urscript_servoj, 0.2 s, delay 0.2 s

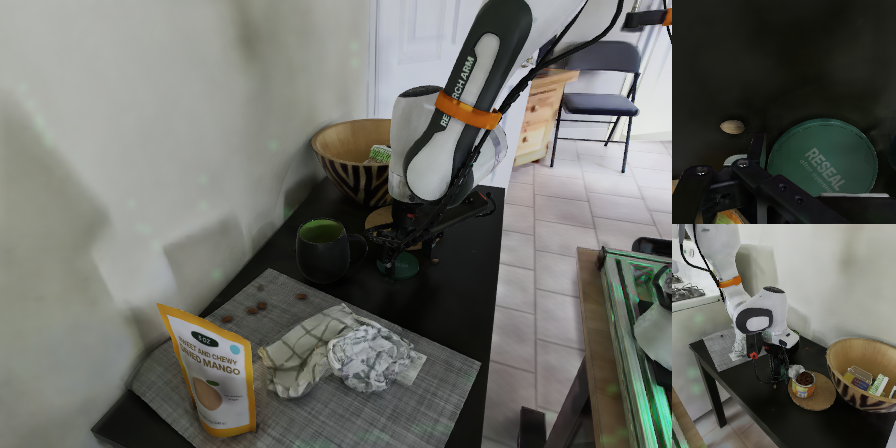R joints 7 19 -11 -147 14 165 16, 439 -50 19, 0 1 -100, 55 83 0, 89. Camera 296 565 531, 36 -75 -55, -91 -41 -4
servoj([0.1184, 0.3237, -0.1856, -2.5602, 0.2381, 2.8819, 0.2876])
rq_move(1)

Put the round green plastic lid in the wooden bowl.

servoj([0.1209, 0.3871, -0.1721, -2.5376, 0.2689, 2.9215, 0.3171])
